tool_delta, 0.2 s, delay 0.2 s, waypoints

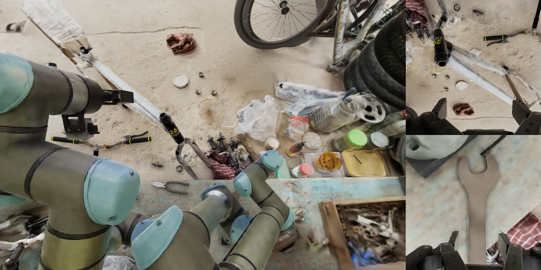R 238 957 131, -11 99 -13, -77 0 64, 58. L -235 443 284, 1 87 49, -100 3 -3, 88. Camera 1135, 3 93 38, 100 -3 0

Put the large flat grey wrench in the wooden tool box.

R500501504500500499501 L499500499
